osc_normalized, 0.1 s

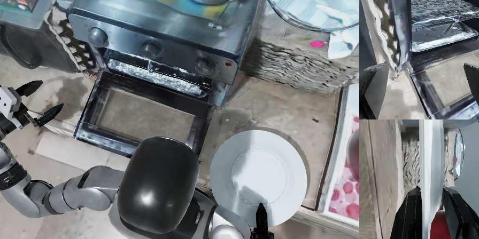R 80 -229 72, 96 28 5, -5 0 100, 21. L 158 358 215, 87 -43 -25, -44 -90 5, 80. Camera -3 -33 950, 27 9 -96, 32 -95 0

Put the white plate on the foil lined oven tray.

[0.022, 0.030, 0.011, -0.032, -0.038, 0.098, 1.00, 0.000, 0.000, 0.000, 0.000, 0.000, 0.000, -1.00]
